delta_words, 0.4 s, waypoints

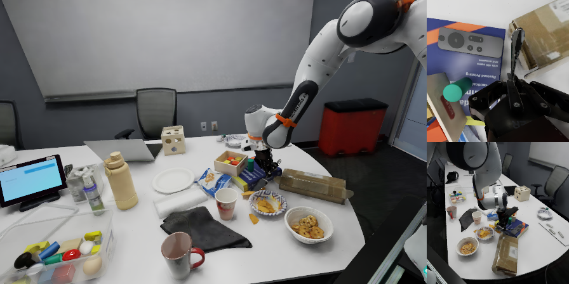R 219 567 822, 24 97 10, 57 -5 -82, 7. Camera 630, -3 42 91, 100 7 0

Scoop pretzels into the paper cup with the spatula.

R left 2 down 1 near 9 cw 1 tipleft 1 close 6
